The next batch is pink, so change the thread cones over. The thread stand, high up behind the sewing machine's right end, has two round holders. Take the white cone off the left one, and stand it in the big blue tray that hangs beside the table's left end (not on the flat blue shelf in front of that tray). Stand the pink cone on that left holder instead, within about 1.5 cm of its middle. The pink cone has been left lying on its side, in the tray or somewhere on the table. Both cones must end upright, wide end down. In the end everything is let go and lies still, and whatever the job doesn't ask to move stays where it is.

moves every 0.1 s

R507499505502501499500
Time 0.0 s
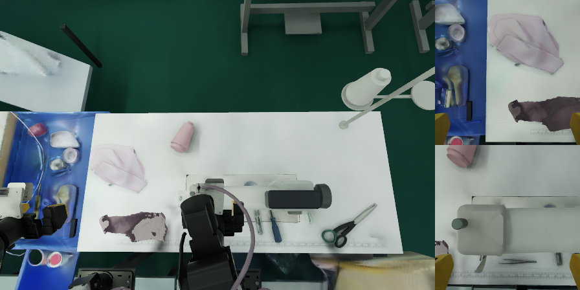C576 R494658249501590544600498501094 L381657249500589546600500500094

R514497509505502499500
R525495517509504498500
R533492520512505497500
R536488519513504496500
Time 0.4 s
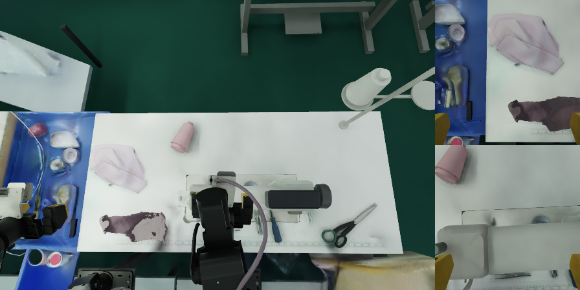C576 R502658255506586551600497494094 L381657249500589546600500500094

R537486518514504496500
R537486519514504496500
R536487518514503496500
R526489512510501496500
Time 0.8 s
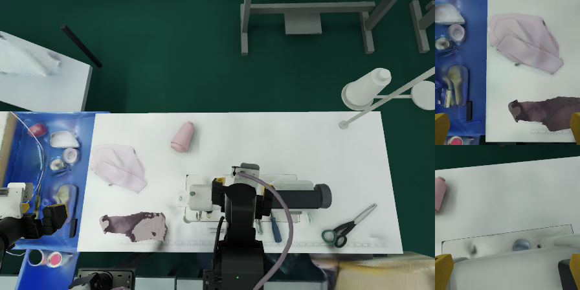C576 R515656263514577562599494486094 L381657249500589546600500500094

R525489511510501496500
R528487515512502497500
R534486518514504497500
R525489512510502497500
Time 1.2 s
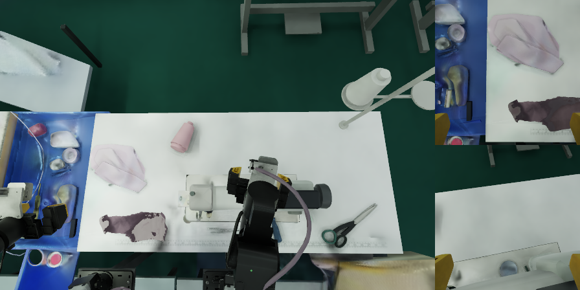C576 R526653269520568570598492480094 L381657249500589546600500500094

R524490513510502497500
R528489517511503497500
R534489520513504497500
R525495515508503498500
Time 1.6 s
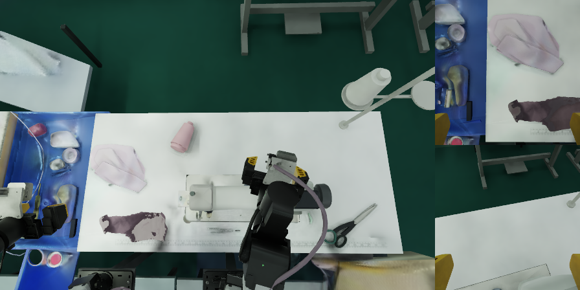C576 R536649275527557578596492473094 L381657249500589546600500500094

R525499516507503498500
R528496520509503497500
R535494522511505497500
R526498516508503498500
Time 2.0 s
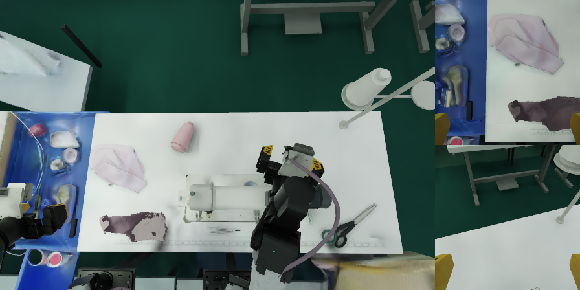C576 R546648281533547582594492467094 L381657249500589546600500500094

R526498516508503498500
R529495519510503498500
R535494522511505498500
R526500516507504499500
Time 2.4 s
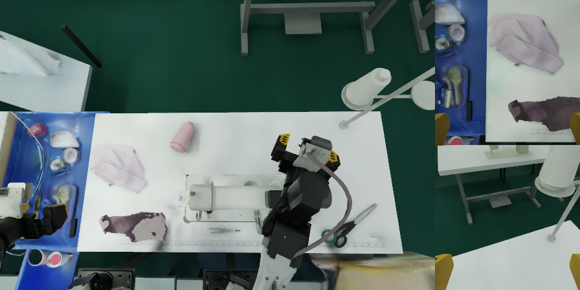C576 R557646287539536585592492461094 L381657249500589546600500500094

R526500516507504499500
R530494518510504498500
R537493521512506498500
R529496516509504500500
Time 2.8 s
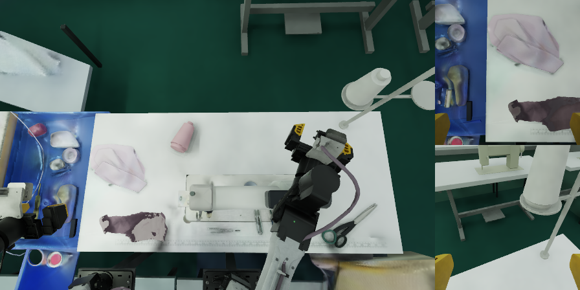C576 R567646294544526586589493456094 L381657249500589546600500500094

R525493515509504500500
R524485515511504499500
R524482515511504499500
R523482512510504499500
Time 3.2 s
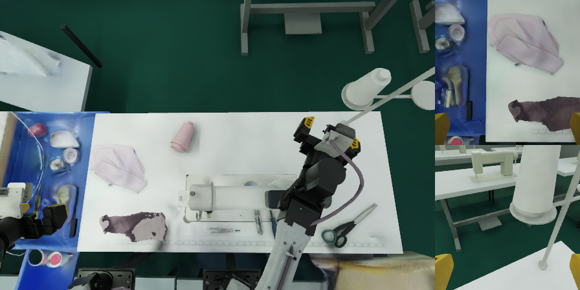C576 R574648299548520586588495452094 L381657249500589546600500500094

R520479509510504499500
R516477507509503499500
R514478506508503499500
R513479506508502499500
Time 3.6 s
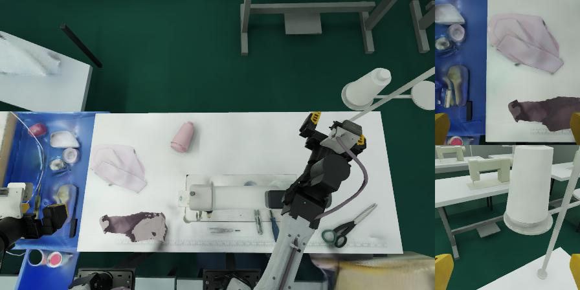C576 R577647301549516586587497451094 L381657249500589546600500500094

R513480505508502498500
R513480505508503499500
R513481505507503499500
R511480504507502499500
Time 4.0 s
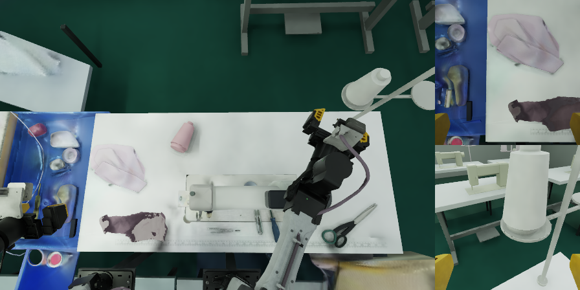C576 R580647303550513586586498450094 L381657249500589546600500500094

R510480501506502499500
R508480500506502499500
R506481500506502499500
R506481500505502499500
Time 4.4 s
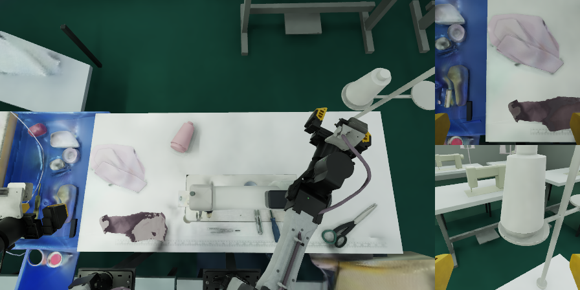C576 R581646303551511586586498449094 L381657249500589546600500500094

R506483500505502499500
R505486500504502499500
R504492499
R502497500
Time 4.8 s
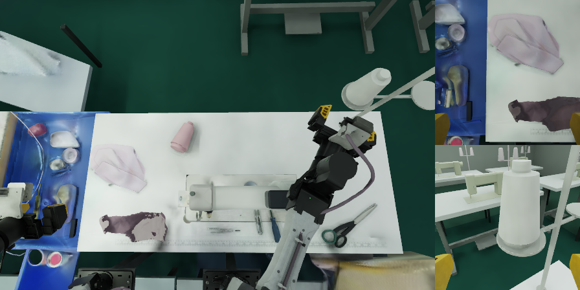C576 R582642303552508585585499448094 L381657249500589546600500500094

hold
hold
hold
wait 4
R504501505
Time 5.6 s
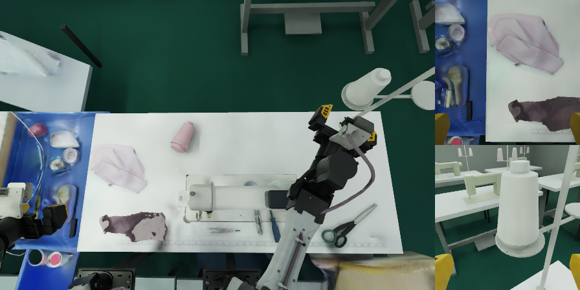C576 R582642303552508585585499448094 L381657249500589546600500500094

R508503510
R516508520
R521512528
R518512525
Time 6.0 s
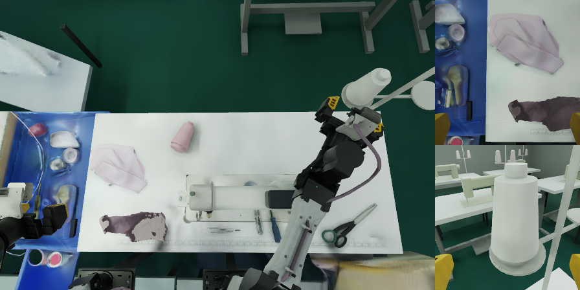C576 R588643310553506584585499447094 L381657249500589546600500500094

R517513525
R516509524499500500500
R516508523
R510510516
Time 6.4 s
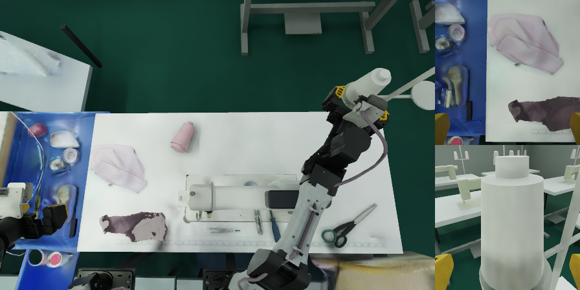C576 R594645318554506584584499446094 L381657249500589546600500500094

R508510514
R507507512
R507505512
R506507511
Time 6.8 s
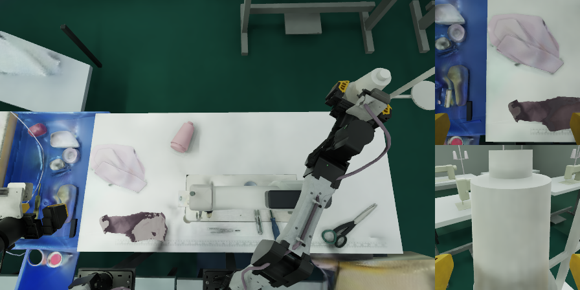C576 R597646322554505584584499446094 L381657249500589546600500500094

R505508510
R504509508
R504509508
R504508508
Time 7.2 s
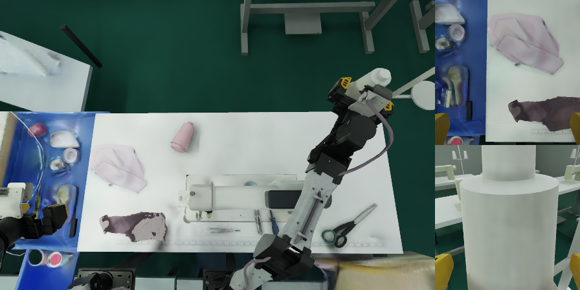C576 R599646324554505584584499446094 L381657249500589546600500500094

R503508508
R501508506
R500508503497499501500
R499507502497499501500
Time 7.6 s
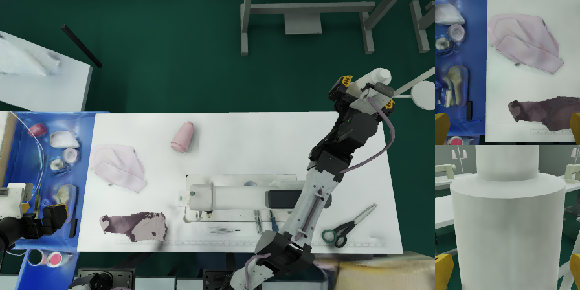C576 R600647326554506584584499446094 L381657249500589546600500500094

R499506502
R499507502
R499509502
R499509502
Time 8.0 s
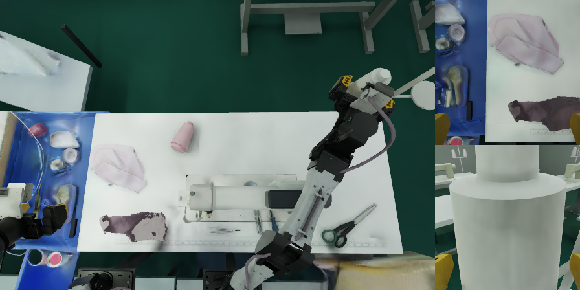C576 R600647326554506584584499446094 L381657249500589546600500500094

R499506501
R499504501
R499502500
R499502500
R499502500
R500502500
R500502500
R500502500
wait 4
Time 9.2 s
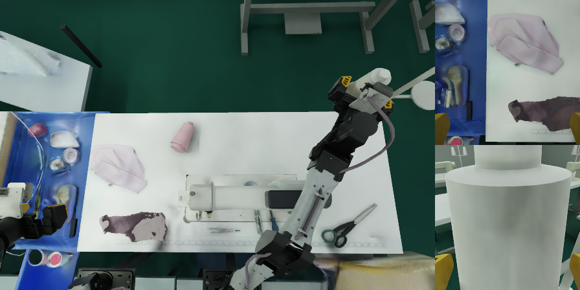C576 R600648326554508584584499446094 L381657249500589546600500500094

R499502500500500500460
R500502500500500501460
R500502500500500501460
R500501500500500500460
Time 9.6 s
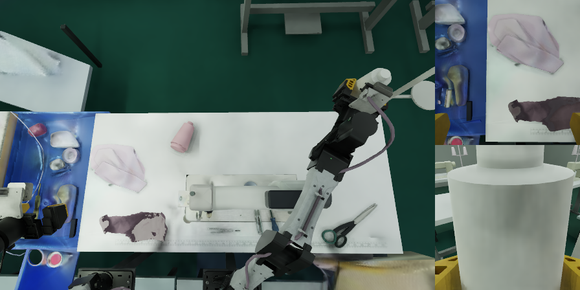C576 R600648326554508584584499446065 L381657249500589546600500500094

R500502500500500500460
R500502500500500500460
hold
hold
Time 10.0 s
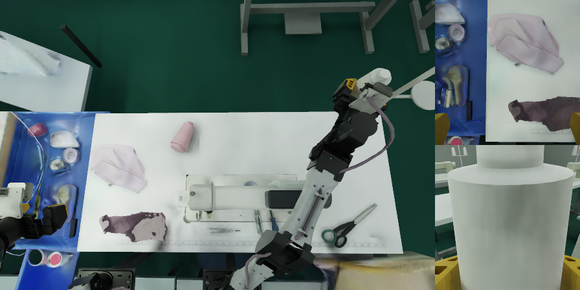C576 R600648326554507584584499446065 L381657249500589546600500500094

hold
hold
R498496499
R497491498
R487481493
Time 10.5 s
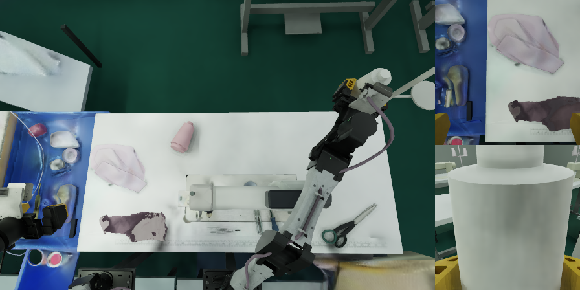C576 R600648326554507584584499446065 L381657249500589546600500500094

R476471488499500499490
R478471488
R469471486501499497490
R460469483502499495490
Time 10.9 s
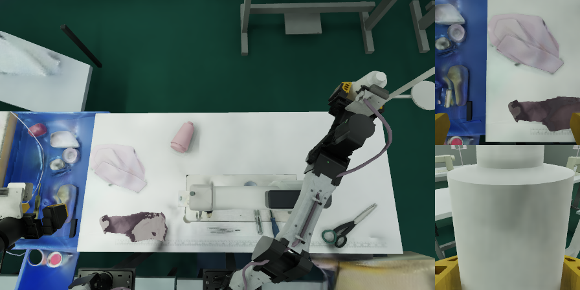C576 R595648322554512583584498446065 L381657249500589546600500500094

R452467479501498495490
R462467485502498495490
R463466485504499494490
R462465480504500493490
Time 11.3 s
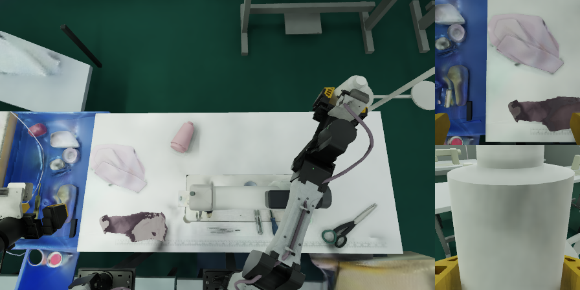C576 R584649319551515584586495449065 L381657249500589546600500500094

R456463476504500493490
R462457480506500493490
R463447478509500492490
R462443473510500491490
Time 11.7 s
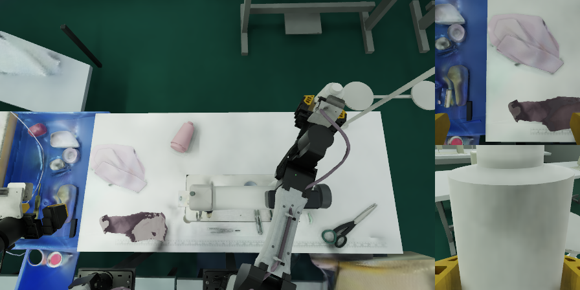C576 R572652316549519585587490451065 L381657249500589546600500500094

R457444471509500491490
R464446476509500492490
R465449477510500493490
R465454475509501493490
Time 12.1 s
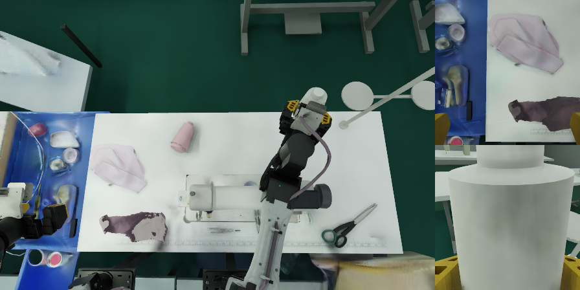C576 R559649311548517586588487454065 L381657249500589546600500500094

R459457473508500493490
R466455477509500493490
R467454477510500493490
R466456475510501493490
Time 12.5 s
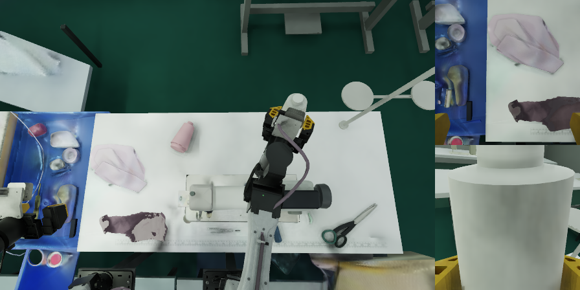C576 R548648307546516587588482457065 L381657249500589546600500500094

R460460473509500494490
R468459477509500495490
R470459477510501495490
R469461476510501494490
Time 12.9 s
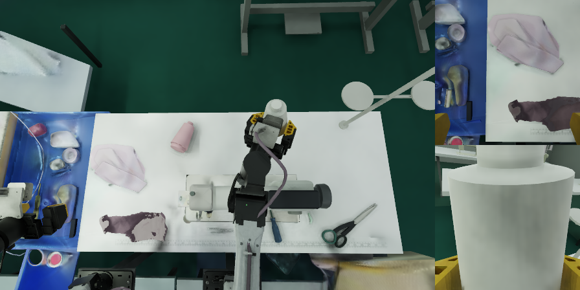C576 R535647304544514589589478460065 L381657249500589546600500500094

R462464474509500494490
R470464477509500495490
R472464477509500496490
R470465476509501496490
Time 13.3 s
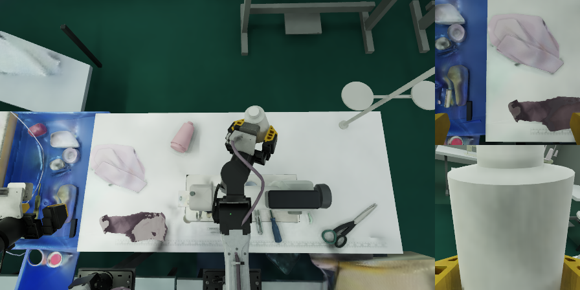C576 R523647300541513590589474464065 L381657249500589546600500500094

R463467475509499496490
R472466479510500497490
R474468479510500497490
R472470478510500496490
